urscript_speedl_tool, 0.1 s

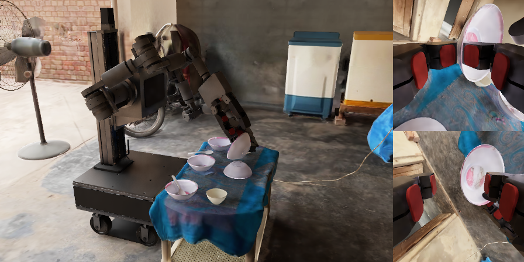R 202 566 1561, 50 77 -40, -43 62 66, 106. L 256 681 1610, 14 12 -98, -91 -37 -17, 2. Camera 878, 0 34 94, 100 0 0

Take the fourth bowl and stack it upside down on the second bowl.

speedl(in_tool([0.031, -0.033, 0.012, 0.05, 0.08, -0.03]), a=5) # right
rq_move(0) # right
speedl(in_tool([0.000, 0.000, 0.000, 0.00, 0.00, 0.00]), a=5) # left
rq_move(255) # left
